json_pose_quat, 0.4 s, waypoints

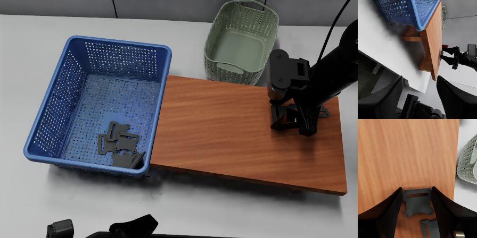R 320 -160 143, 2 38 -92, 100 -5 0, 50. L 92 70 145, 66 -60 -44, 33 -29 90, 57. Camera -2 11 691, 48 2 -88, 5 -100 0
{"right": {"position": [0.320, -0.160, 0.143], "rotation": [0.136, -0.712, -0.675, -0.141], "gripper": 0.050}, "left": {"position": [0.092, 0.070, 0.145], "rotation": [0.483, 0.776, 0.346, 0.212], "gripper": 0.057}}

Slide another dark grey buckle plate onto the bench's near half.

{"right": {"position": [0.294, -0.105, 0.143], "rotation": [0.115, -0.829, -0.520, -0.173], "gripper": 0.044}, "left": {"rotation": [0.482, 0.776, 0.347, 0.211], "gripper": 0.058}}
